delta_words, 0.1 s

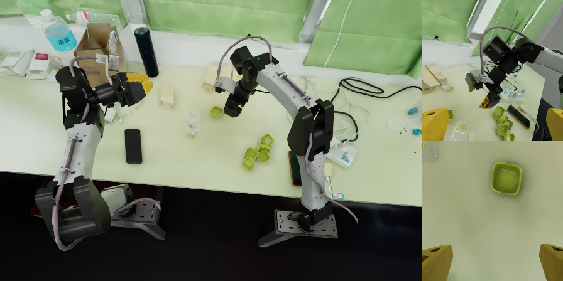R 98 728 551, -27 96 11, 37 -1 93, 71. L -175 518 471, 90 0 43, 37 -52 -77, 78. Camera 852, 2 88 48, 100 -2 0

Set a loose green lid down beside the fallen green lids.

R left 17 down 25 away 17 tipnear 1 cw 5 close 1 L right 0 tipaway 0 close 1
